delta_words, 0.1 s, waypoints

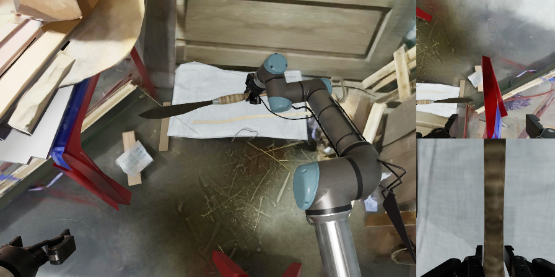R 171 1231 719, -21 97 15, 18 19 -96, 32. L -321 670 71, -7 87 49, -99 1 -15, 88. Camera 1311, 0 92 39, 100 0 0

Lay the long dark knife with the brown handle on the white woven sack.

R down 1 away 2 ccw 1 close 32 L up 1 tipaway 0
